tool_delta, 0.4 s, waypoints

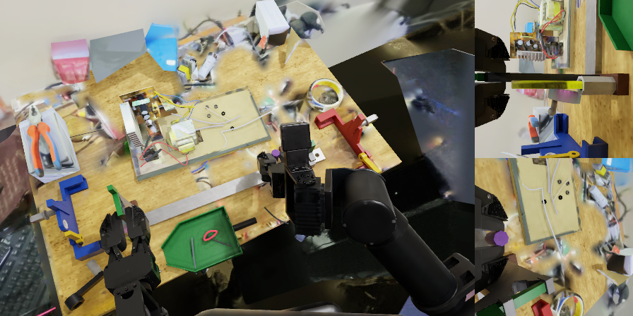R 88 726 329, -12 71 70, 99 2 14, 19. L -227 669 173, -35 34 87, -93 0 -37, 12. Camera 823, 0 91 41, 100 0 0

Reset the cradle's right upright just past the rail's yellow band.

R505513502498501500481 L500503500499500500488
